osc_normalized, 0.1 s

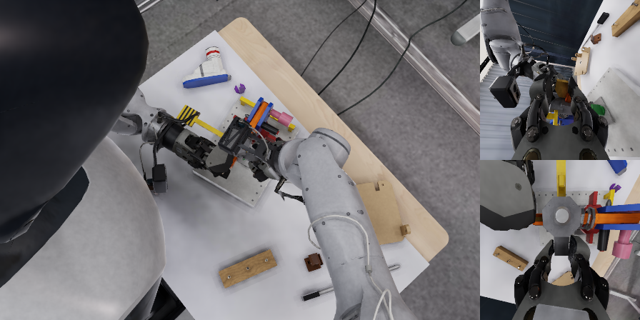R 343 -11 141, -14 46 -88, 95 31 2, 28. L 272 10 168, 29 -96 1, -20 -7 -98, 25. Camera 142 -192 1115, 17 20 -96, 76 -65 0

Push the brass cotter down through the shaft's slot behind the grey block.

[0.000, 0.000, 0.000, 0.000, 0.000, 0.000, 1.00, 0.000, 0.000, -0.011, 0.000, 0.000, 0.000, 1.00]
